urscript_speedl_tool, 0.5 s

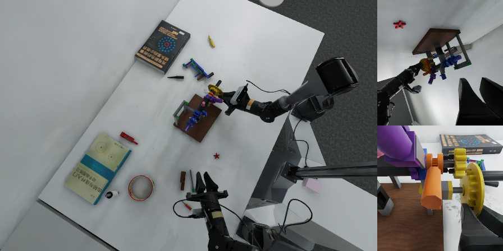R 149 809 356, -76 40 51, 56 -1 83, 12. L 47 698 0, -20 47 86, -93 -36 -2, 22. Camera 876, 0 97 26, 100 0 0

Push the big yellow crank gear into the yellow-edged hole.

speedl(in_tool([0.000, -0.017, 0.000, 0.00, 0.00, 0.00]), a=5) # right
rq_move(255) # right
speedl(in_tool([0.000, 0.000, 0.000, 0.00, 0.00, 0.00]), a=5) # left
rq_move(194) # left
